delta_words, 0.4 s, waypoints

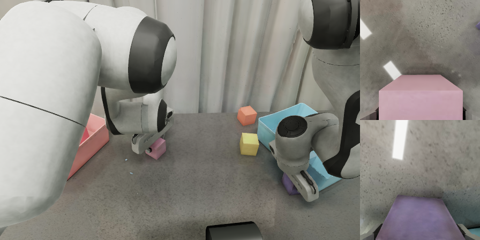R 380 673 473, 33 94 9, -25 0 97, 56. L -97 673 635, 0 100 0, 59 0 81, 56. Camera 717, 0 65 76, 100 0 0

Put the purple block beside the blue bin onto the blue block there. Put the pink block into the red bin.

R left 9 up 48 near 6 tipaway 0 close 6 L left 38 up 55 near 4 ccw 1 tipleft 1 close 10
